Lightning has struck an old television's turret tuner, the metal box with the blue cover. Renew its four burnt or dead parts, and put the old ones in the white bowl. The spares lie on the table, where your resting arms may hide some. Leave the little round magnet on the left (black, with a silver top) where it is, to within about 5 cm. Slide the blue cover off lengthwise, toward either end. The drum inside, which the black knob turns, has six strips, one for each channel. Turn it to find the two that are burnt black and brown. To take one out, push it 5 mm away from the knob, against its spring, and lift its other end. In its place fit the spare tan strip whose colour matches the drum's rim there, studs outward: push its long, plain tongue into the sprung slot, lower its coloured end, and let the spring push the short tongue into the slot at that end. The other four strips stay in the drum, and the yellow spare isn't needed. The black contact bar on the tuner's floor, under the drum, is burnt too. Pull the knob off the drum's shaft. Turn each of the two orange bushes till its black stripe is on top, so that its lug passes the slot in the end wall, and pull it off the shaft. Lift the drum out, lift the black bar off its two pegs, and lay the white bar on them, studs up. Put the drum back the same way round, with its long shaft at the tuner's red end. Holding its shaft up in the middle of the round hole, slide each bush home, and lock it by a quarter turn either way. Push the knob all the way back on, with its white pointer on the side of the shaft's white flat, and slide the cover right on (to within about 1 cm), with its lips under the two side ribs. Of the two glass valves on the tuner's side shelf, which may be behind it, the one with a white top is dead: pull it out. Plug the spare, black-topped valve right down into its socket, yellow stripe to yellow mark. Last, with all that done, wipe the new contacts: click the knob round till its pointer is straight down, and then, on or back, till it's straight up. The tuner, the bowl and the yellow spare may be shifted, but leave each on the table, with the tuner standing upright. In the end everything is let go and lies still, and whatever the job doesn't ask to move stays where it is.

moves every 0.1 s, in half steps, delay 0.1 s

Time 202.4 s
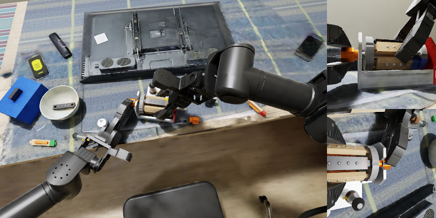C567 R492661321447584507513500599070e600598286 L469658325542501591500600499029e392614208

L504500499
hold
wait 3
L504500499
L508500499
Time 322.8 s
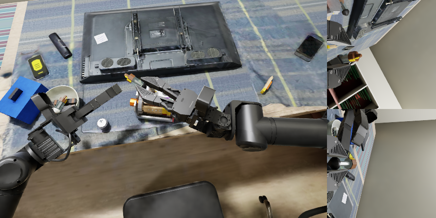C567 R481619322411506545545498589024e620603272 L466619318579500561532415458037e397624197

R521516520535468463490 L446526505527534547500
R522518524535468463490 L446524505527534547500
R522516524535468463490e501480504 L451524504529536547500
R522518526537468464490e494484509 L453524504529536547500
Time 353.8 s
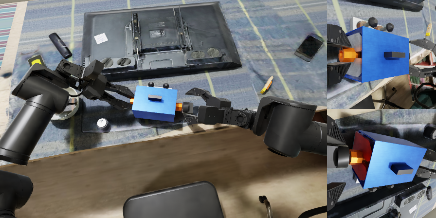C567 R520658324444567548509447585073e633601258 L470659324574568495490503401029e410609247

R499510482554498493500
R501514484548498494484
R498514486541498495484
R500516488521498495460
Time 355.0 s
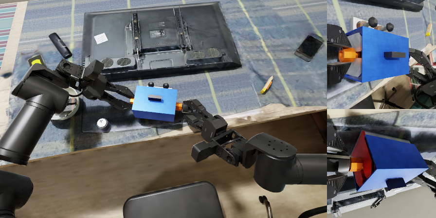C567 R520659322446545571505418557044e633608254 L470659325573568495490503401029e410609247

R496502497463500504490 L500502498
R496502497459500505490 L502502498
R496500497457500505490 L502504498
R497500495455500505490 L500504498
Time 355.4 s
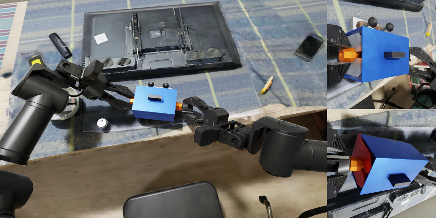C567 R520660321445562555507437577044e633605256 L470659325573568495490503401029e410609247

R497502495452502506490 L500502498
R497502495450502506490e483512517 L502502498
R497502495450500506490e476516520 L502504498
R497502495450502508490 L500504498
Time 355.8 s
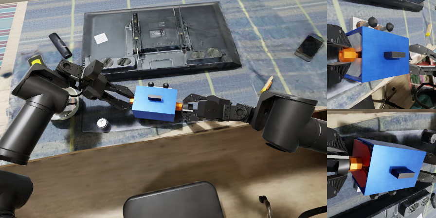C567 R520660320442576531509468594044e630604260 L470659325573568495490503401029e410609247

R497502493450502506490 L500502498
R497502493450500506490 L503502496
R497502493450500506490 L502504498
R497502493453502504490 L500504498
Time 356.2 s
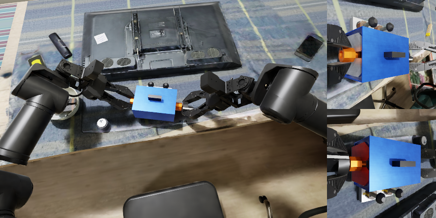C567 R520660319439579503510504599044e624606266 L470659325573568495490503401029e410609247

R497500493455502505490 L500504498
R497500493457500505490 L500502498
R497502493459500503490 L500502498
R497502495463500502490e459508526 L500504498
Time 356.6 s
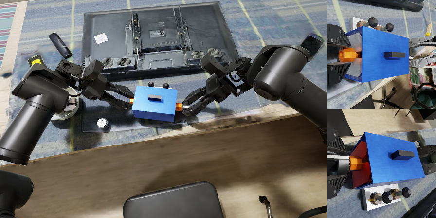C567 R520660318436574478510536593044e617606273 L470659325573568495490503401029e410609247

R497500495467500503490e462508522 L500504498
R497500495481500503490 L500502498
R497502495494500501490 L500502498
R496502497 L500504498
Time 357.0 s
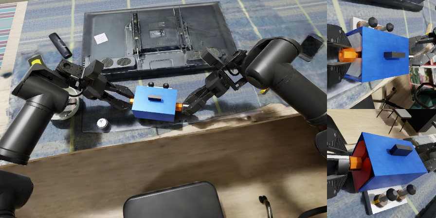C567 R519660318435568466509552585044e611607277 L470659325573568495490503401029e410609247

R496502497 L500504498
R497502495 L500502498
R497502495 L500502498
R497502495 L500504498
R497502495 L500504498
R497502495500500500516 L500502498500502500514
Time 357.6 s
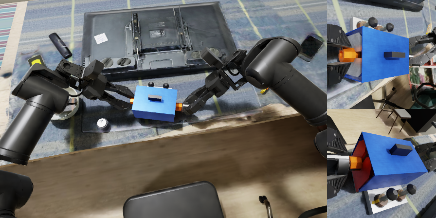C567 R520660318435568465509552585044e611607277 L470659325573568495490503401029e410609247

R497502495500500500516 L500502498500502500510
R497502495500500500514 L500502498500500500508
R498500498500500500507
hold
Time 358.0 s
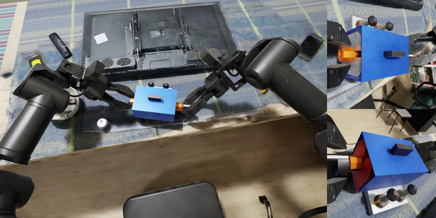C567 R519660318435568466510552585058e611607277 L471659324573568494489503401037e410609247

hold
hold
hold
R515482509 L484484501
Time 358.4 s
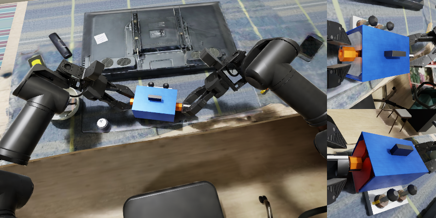C567 R519660318435568466510552585059e611606277 L471660324573568494489503401037e410609247

R532464517 L467468503
R546460530504500501500 L456460507
R546460528 L454458507
R558462528522496504500 L436458493500488500500
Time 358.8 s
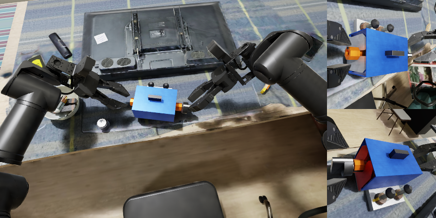C567 R525653320435567465508552585059e615603276 L464654324573568494489503401037e407606245

R568460532541490509500 L420456482498480502500
R578460529547490510500 L411456473497478504500
R579462525549488510500 L418456470500478502500
R573466524543490509500 L423460473500478502500
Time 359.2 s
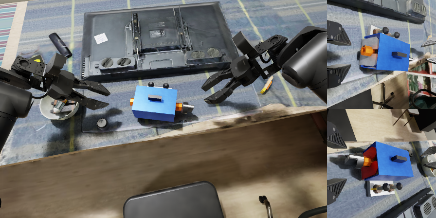C567 R538644326432570480498526597059e627597268 L447645320573568503503501400037e398602236

R567472521537492508500e548480441 L433466477498482502500
R546482514525494506500e531490461 L456476483498488502500
R530492505514496502500 L473484491500492502500
R514498502506498501500 L490492496
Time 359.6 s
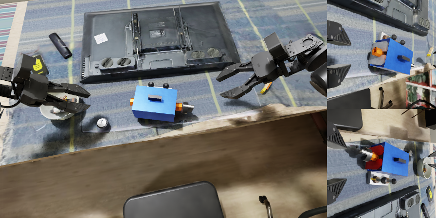C567 R549639330428569492490501600059e636593257 L435640316571570511516500401037e391597226

R510500504 L498494500
R504502503
hold
hold
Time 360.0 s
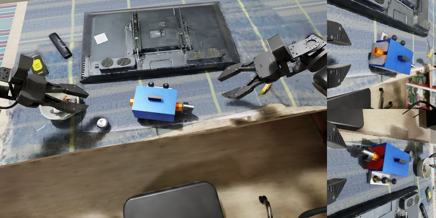C567 R550639330428569493490501600059e637593256 L435639316571570512516500401037e390597225

hold
hold
hold
hold
hold
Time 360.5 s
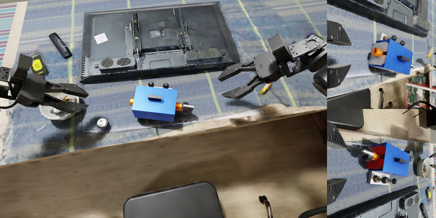C567 R550639330428569493491501600059e637593256 L435639316571570512516500401037e390597225

hold
hold
hold
hold
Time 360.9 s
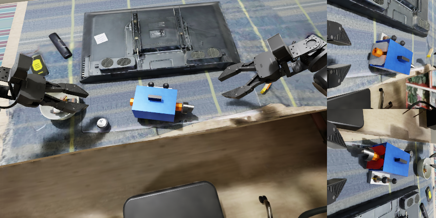C567 R550639330428569493491501600059e637593256 L435639316571570512516500401037e390597225

hold
hold
hold
hold
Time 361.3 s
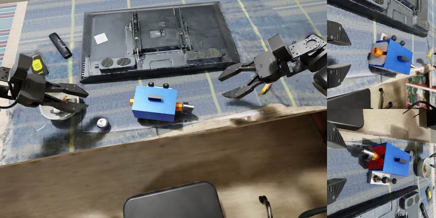C567 R550639330428569493491501600059e637593256 L435639316571570512516500401037e390597225

done
